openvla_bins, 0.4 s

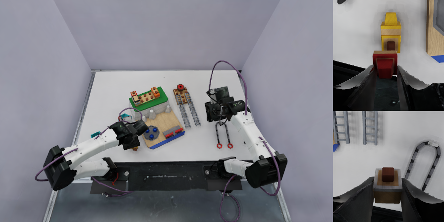R 244 36 893, -13 5 99, 97 -21 14, 31. L -187 183 896, -15 19 97, 94 -27 20, 31. Camera 950, 1 -51 -86

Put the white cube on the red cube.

128 128 128 128 128 128 49 128 129 135 131 131 126 48
